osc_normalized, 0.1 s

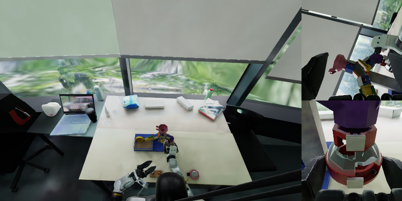R 416 -54 56, 99 4 -13, 4 -100 -4, 66. L 215 67 175, 48 -83 27, -1 -31 -95, 76. Camera -73 66 1016, 70 4 -71, 6 -100 0

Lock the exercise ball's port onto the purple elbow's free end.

[0.001, 0.000, 0.009, 0.000, 0.000, 0.000, 0.38, 0.000, 0.000, 0.000, 0.000, 0.000, 0.000, -0.88]
